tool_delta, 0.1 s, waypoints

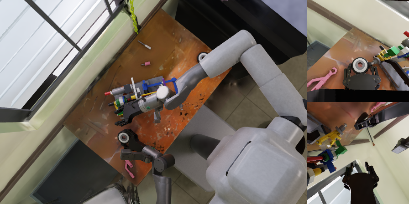R -143 1128 5, -81 48 -33, 10 -45 -89, 48. L -126 1272 -91, -73 56 39, 21 -36 91, 67. Camera 1330, 1 100 7, 100 -1 0

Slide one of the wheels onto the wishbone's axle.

R531512530492513487501 L500506499502498472459
